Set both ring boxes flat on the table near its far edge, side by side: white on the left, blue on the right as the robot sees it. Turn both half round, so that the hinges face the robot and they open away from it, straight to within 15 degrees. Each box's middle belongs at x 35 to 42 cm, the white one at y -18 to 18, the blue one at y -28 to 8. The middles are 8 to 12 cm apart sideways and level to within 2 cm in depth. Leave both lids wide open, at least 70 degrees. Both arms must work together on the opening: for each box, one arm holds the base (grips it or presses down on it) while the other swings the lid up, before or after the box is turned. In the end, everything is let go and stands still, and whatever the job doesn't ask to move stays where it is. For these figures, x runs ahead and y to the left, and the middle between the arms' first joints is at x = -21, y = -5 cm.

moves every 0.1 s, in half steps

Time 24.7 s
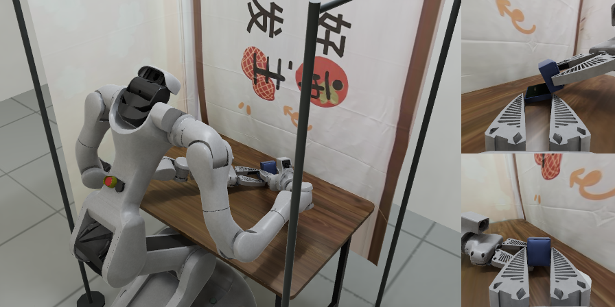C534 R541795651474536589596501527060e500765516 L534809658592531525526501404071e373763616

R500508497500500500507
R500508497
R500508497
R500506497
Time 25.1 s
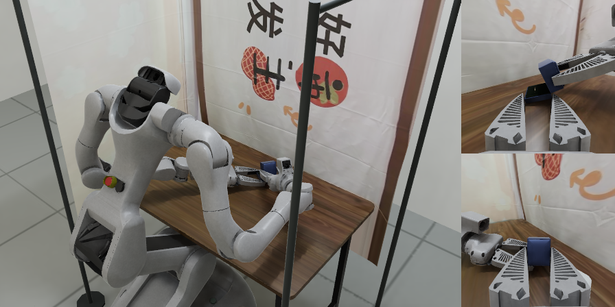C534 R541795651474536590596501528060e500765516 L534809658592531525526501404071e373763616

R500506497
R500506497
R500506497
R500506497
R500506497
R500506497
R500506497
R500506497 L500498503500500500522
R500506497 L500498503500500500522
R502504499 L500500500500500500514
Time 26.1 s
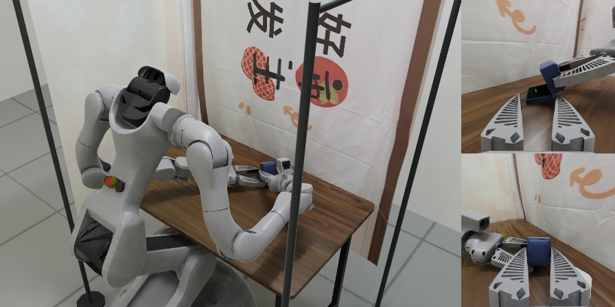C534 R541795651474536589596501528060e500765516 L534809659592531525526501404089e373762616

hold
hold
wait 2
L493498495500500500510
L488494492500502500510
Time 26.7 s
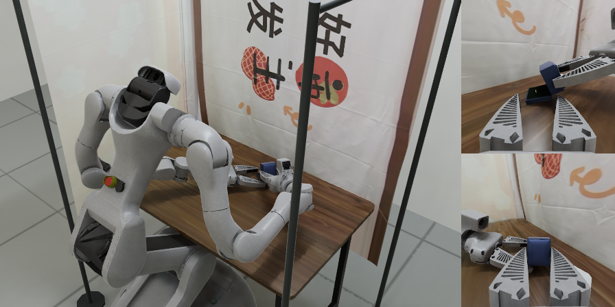C534 R541796651474537589596501528060e499765516 L534808658592531525526501404096e372762615

R499496506503506500500 L463484496500498500506
R498494510506512501500 L442478502500494500500
R497494515507524502500 L422476512500488503500
R498494523510534502500 L411474521498484504500
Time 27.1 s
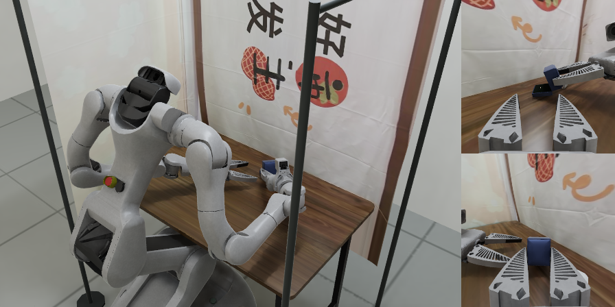C534 R543795653486533593599500515060e491765515 L522802662590530531532501405099e363758611

R490498529513542503500 L396472528497480505500
R487500534515546503500 L386472535497476505500
R487498537518548503500 L379472535497474505500
R491502539518550500500 L373472535495474504500
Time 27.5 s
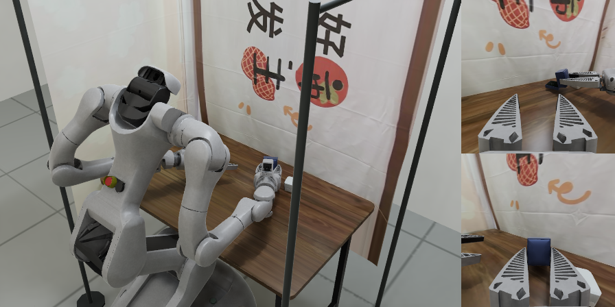C534 R543795659514525596599500486060e469764517 L502794670584532544546502411099e351750602

R491508539517548499500 L371472532495474504500
R491512539516546497500 L371468532495474504500
R492512538514542499500 L371468529495474504500
R492510538513538497500 L372468528495474504500
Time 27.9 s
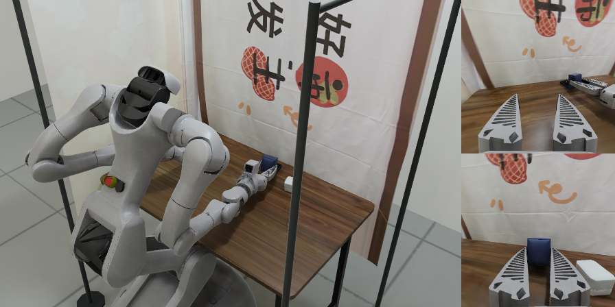C534 R542799666549514586587500451060e452758527 L473786680572535560564502423099e339734588

R495504532510528497500e502504534 L384474523494476502500
R496498527509518498500e521512516 L399478519496480501500
R503502513506508498500 L425484513497486503500
R498502510 L450490505498490501500
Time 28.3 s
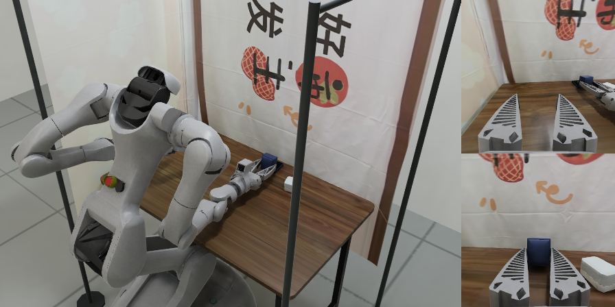C534 R542800670558509581581500441060e453759532 L455782684564537568573501431099e335722578

R497504505 L474496500e502484477
R497506503e520510486 L488500502
R498504501e519510485
R498504501
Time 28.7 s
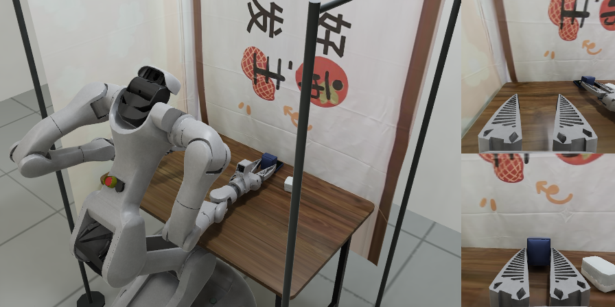C534 R542800670558508581581500441060e456760531 L453781684563537569574500433099e335720576

R497502503
R497502503
R497502503
hold
hold
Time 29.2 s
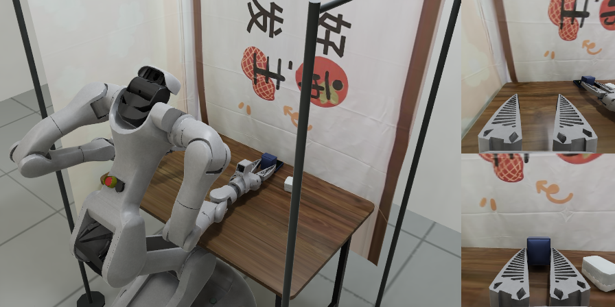C534 R542800671558509581581501441060e456761531 L453781684563537569574500433099e335720575

hold
hold
R500500500498500501515
R500500500500500500515
R497498500500500500509
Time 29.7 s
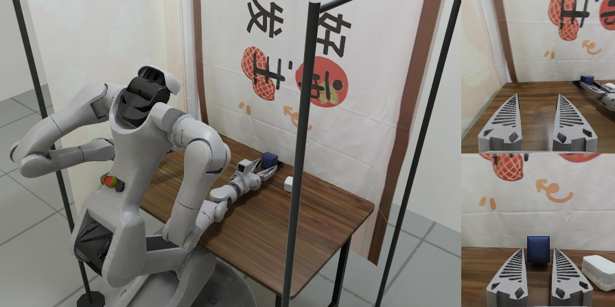C534 R542801671558510581581501441072e456761531 L453781684563537569574501433099e335720575

hold
hold
hold
R496502493
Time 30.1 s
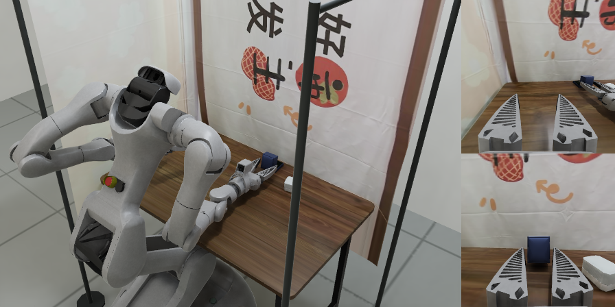C534 R542800670558509581581501441073e455760530 L453781684563537569574501433099e335720575

R493500488
R485496479
R479492471
R475486464e492490455
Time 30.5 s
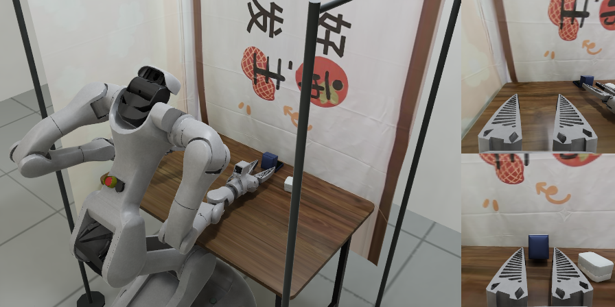C534 R538799666558510581581501441073e453759526 L453781684563537569574501433099e335720575

R471476459e489488449
R475470461500500497509
R479468465500500500509
R484464474499500498514
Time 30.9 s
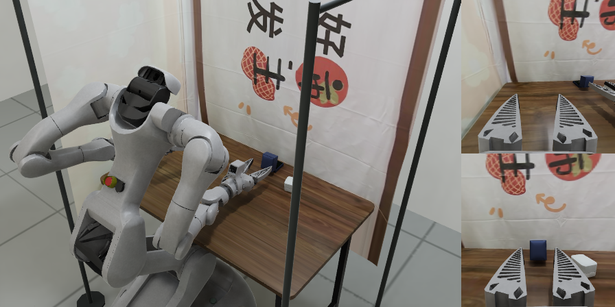C534 R534793659559509580581501441082e450756518 L453781684563537569574501433099e335720575

R486462483499500498510
R492472491499500498516
R496482495498498501512
R496492498498498501507
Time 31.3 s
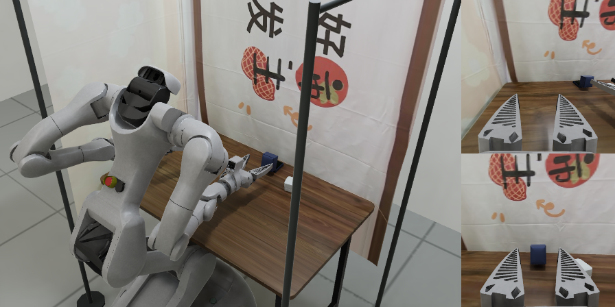C534 R533787658559509581581501441099e448754515 L453781684563537569574501433099e335720575

hold
hold
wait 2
R515508493497500500500e500500500
R552528472491498502500e502502499
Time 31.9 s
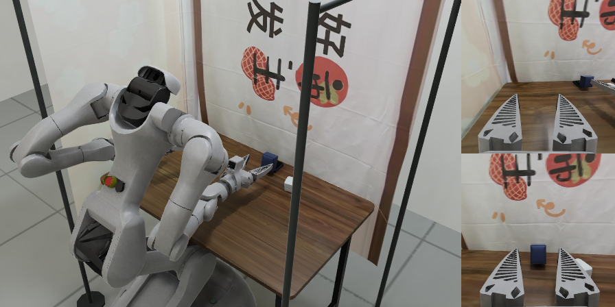C534 R535789657558511581581500442100e448753514 L453781684563537569574501433099e335720575

R598550437485498507500e503502497
R612556410482498512500e502500493
R601548399482496512500e502498490
R574532408485496513500e502498490
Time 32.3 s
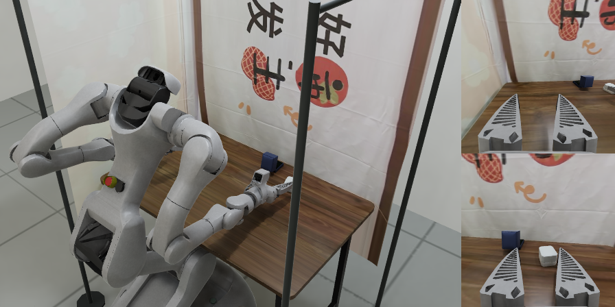C534 R554798642555523581583499444100e449754513 L453781684563537569574501433099e335720575

R543516436492498509500e501498492
R517504470e500498497
R505502491
R505502496
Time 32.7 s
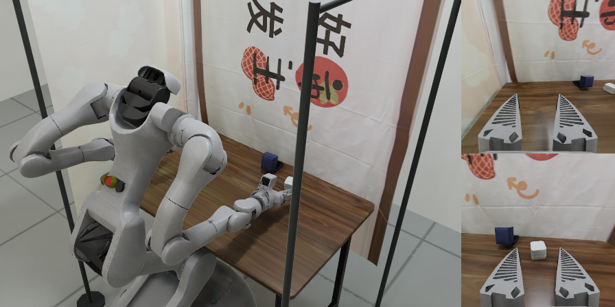C534 R558800634552528580584500445100e449753512 L453781684563537569574501433099e335720575

R506502495
R506500495
R505500496
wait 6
R504504505
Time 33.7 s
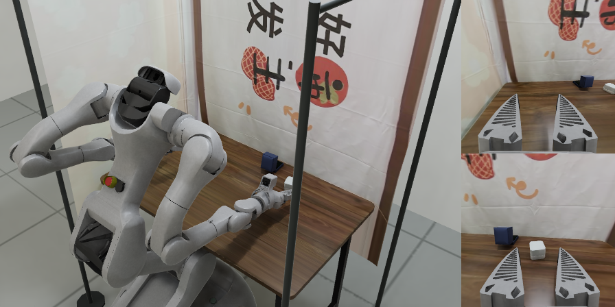C534 R559800634553528580583501445100e449754513 L453781684563537569574501433099e335720575

R506510511
R511514522500500500495
R514516530500500500495
R517516533500500500490e530522517
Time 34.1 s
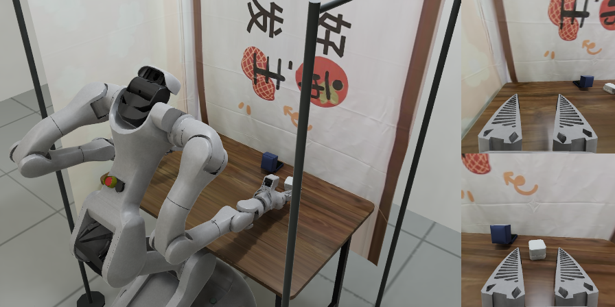C534 R561803636553529580583501445095e451755515 L453781684563537569574501433099e335720575

R518516534500500500490e531522516
R514512530500498500490
R509506524502498499490
R501502514502500499490
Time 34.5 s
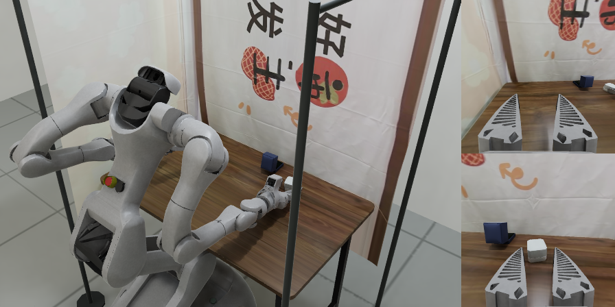C534 R564807641553529580583501445075e456759518 L453781684563537569574501433099e335720575

R499496508502500499490
R498494507502500499490
R498494507502498499490
R498492507502498499490
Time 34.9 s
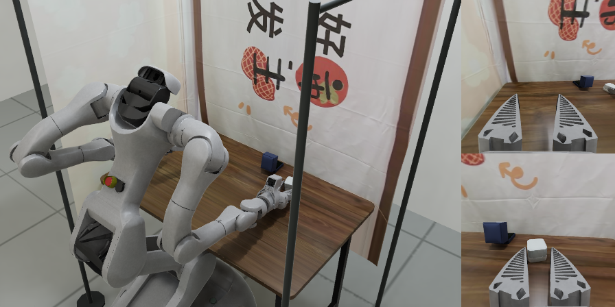C534 R564807641553529580583501445058e456759518 L453781684563537569574501433099e335720575

R498492507502500499490
R498494507502500499490
R500496503500500500490
R500500500499500498490
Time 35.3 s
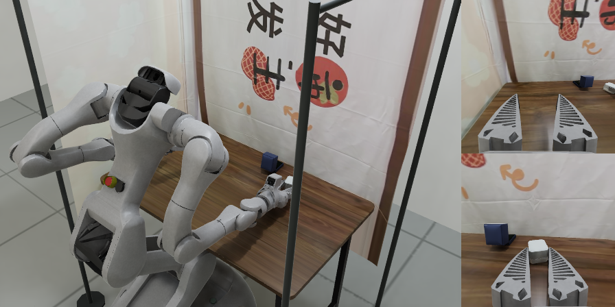C534 R564806642553528580583501445049e456759518 L453781684563537569574501433099e335720575

R500500500499500498495
R500502500500500500495
R500502500500500500495
R500500500500500500505
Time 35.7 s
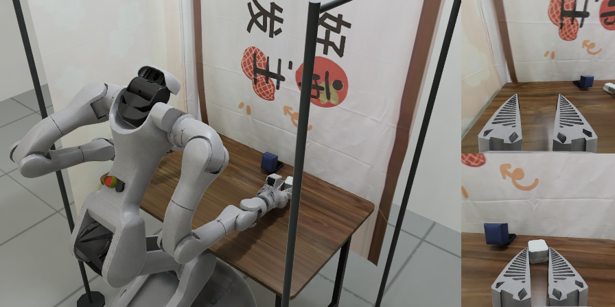C534 R564806642553528580583501445049e456759518 L453781684563537569574501433099e335720575

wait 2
R496498501500496500500
R491498502500494500500
R481498502500488500500
R474498503500484500500
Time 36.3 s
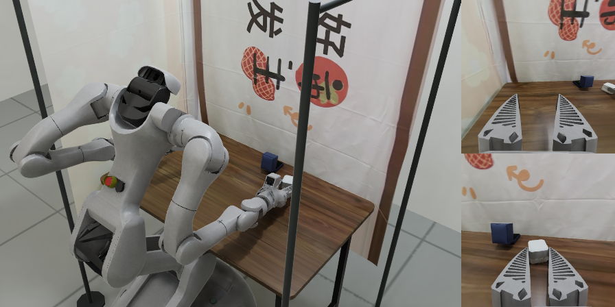C534 R561806644547528583587501450049e458759516 L453781684563537569574501433099e335720575

R464498504500478500500
R455500506500474500500
R448502506500468500500
R444502507498466501500
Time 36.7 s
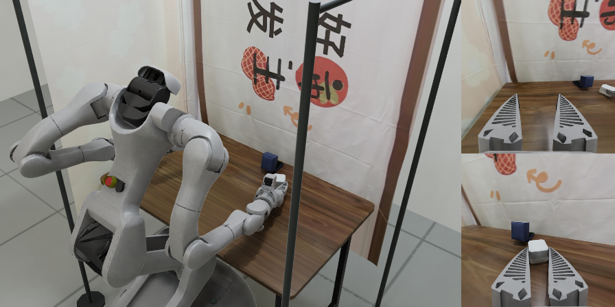C534 R550805646529528591595501469049e463760511 L453781684563537569574501433099e335720575

R441502513498462501500
R437502515500460500500
R437502515499460498500
R436498517499460498500
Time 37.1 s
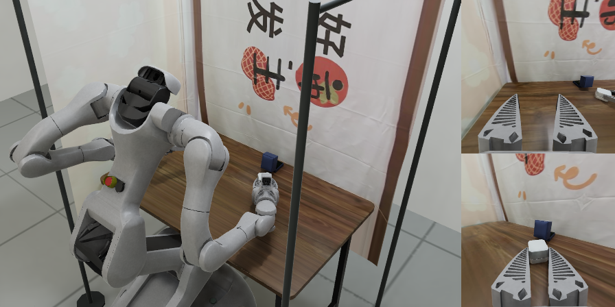C534 R536806649503529596600501497049e474762508 L453781684563537569574501433099e335720575

R434496518500458500500
R428498520503456500500
R434496521502458499500
R435496522500460500500
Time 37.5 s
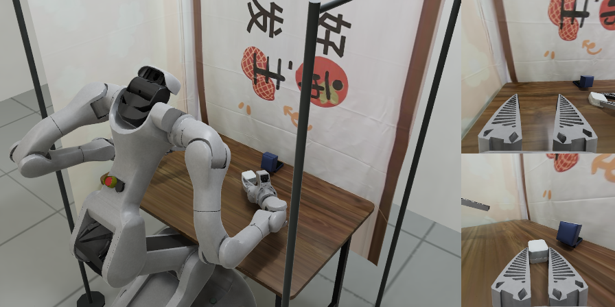C534 R523806653477529593597501524049e486764510 L453781684563537569574501433099e335720575

R440494521500462500500
R444494520502464499500
R450494518502468499500
R457494517503470500500
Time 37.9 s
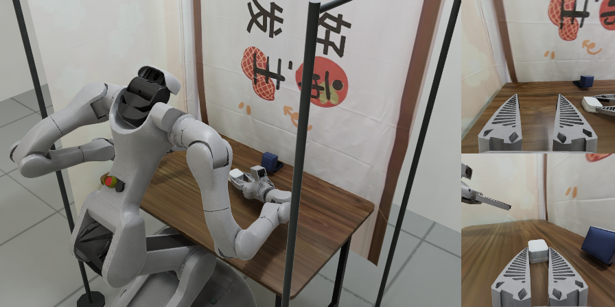C534 R508806657452529583586501550049e498766519 L453781684563537569574501433099e335720575

R464494516501476502500
R473496514500480500500e546498527
R479498509500486500500e541494512
R494498505502492499500
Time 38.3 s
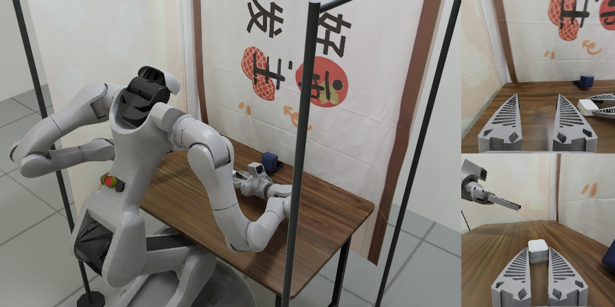C534 R502806659441529576579501561049e505766524 L453781684563537569574501433099e335720575

R500498503500496500520
R498498501501498502520
R499498498501500502513
R496498498
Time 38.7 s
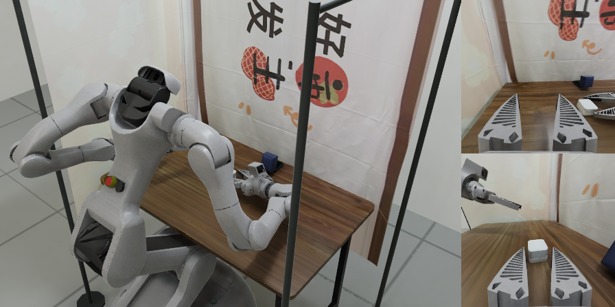C534 R502806659441529575579500562067e506765525 L453781684563537569574501433099e335720575

R497496500
R497496500
hold
R510500487498508501521
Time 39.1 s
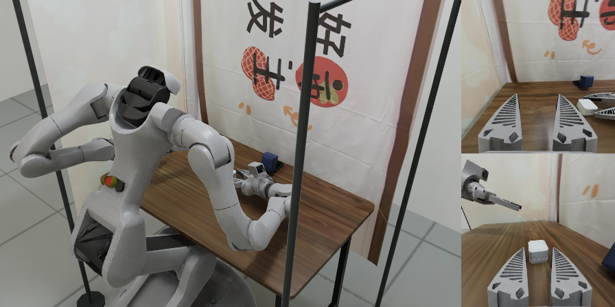C534 R502806659441528576579500561072e505765523 L453781684563537569574501433099e335720575

R522500474498516501521
R519504469497526500512e468488423
R504506471497532500500e447484414
R494508471496536501500
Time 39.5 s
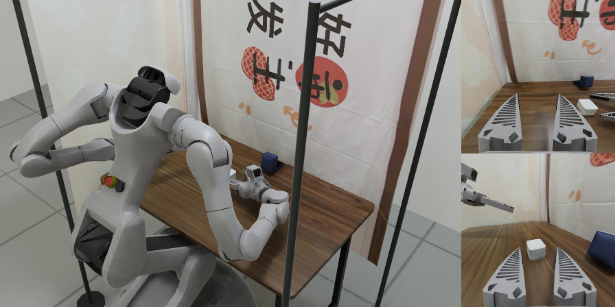C534 R505804655457528586589500545087e497763511 L453781684563537569574501433099e335720575

R490510475496538501500
R484510477496540501500
R483508480496542501500
R479506484496550501500
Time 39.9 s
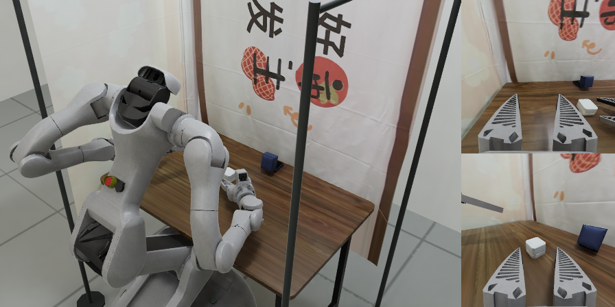C534 R504805652484529594599500517087e476757499 L453781684563537569574501433099e335720575

R470506489497554503500
R470504491497558503500
R475502495497562503500
R479496499500558503500
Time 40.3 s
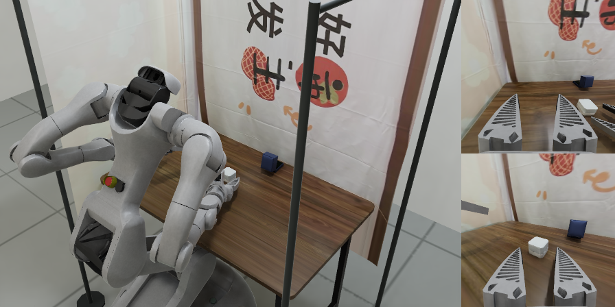C534 R499805651518531593598500481087e452748496 L453781684563537569574501433099e335720575

R483500501498552501500
R492502499498528501500e455478524 Le500500500
R497502500498508501500e503502500 Le500500500
R498500501500508500500
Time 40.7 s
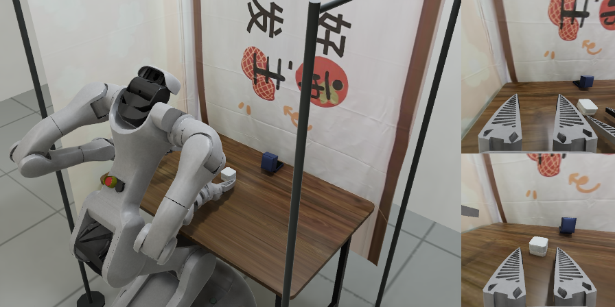C534 R496805651539532586591501458087e441743501 L453781684563537569574501433099e335720575

R500500503499508498500e504506502 Le500500500
Re515510496 Le500500500
R500502503499508498500
R500500503500506500500
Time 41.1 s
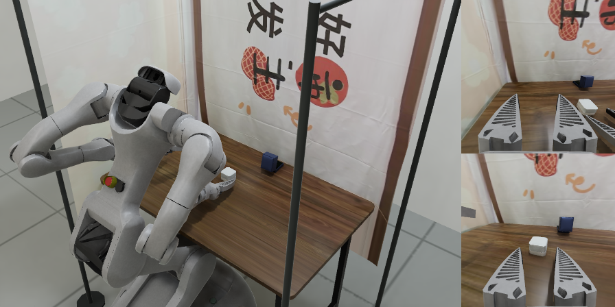C534 R495805651543532584589501454087e442743501 L453781684563537569574501433099e335720575

hold
R504496502
R504496502
R504496502
R503498500
hold
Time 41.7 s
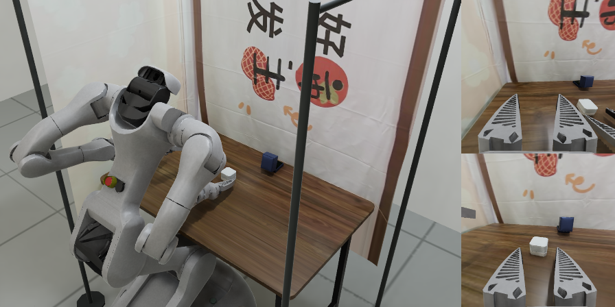C534 R495805652544532584588501453087e441743502 L453781684563537569574501433099e335720575

hold
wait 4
R501502504
R502504509
R506510516500500500495
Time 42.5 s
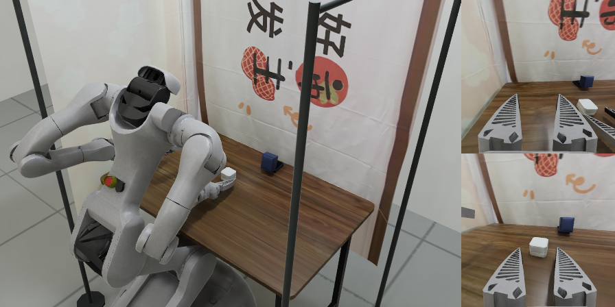C534 R496805653544531584589501454087e442744503 L453781684563537569574501433099e335720575

R509516524500500500495
R512518527500500500490
R513516525498500501491
R511514520500500503494
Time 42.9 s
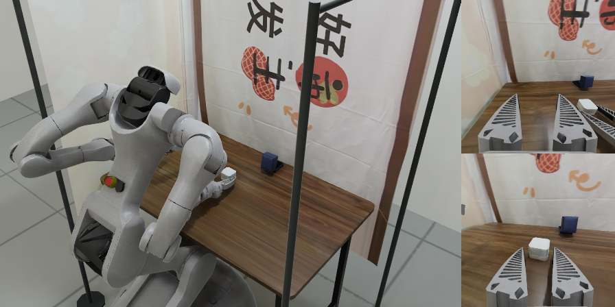C534 R498808657544531584589500454073e443747507 L453781684563537569574501433099e335720575

R506514513
R501508507500500503495
R500502503501500502495
R500504500500502503490
